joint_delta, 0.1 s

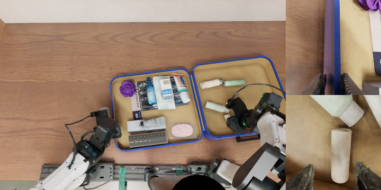R joints -33 81 41 -45 -10 -56, 205 -349 61, 16 9 -98, 40 -92 -2, 46. L joints -35 50 7 -7 -12 -44, 206 160 44, 64 -16 -75, 13 -94 31, 15. Camera 18 16 914, 34 2 -94, 1 -100 -2

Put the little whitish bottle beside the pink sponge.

R501534485546502501499 L500500500500500500493
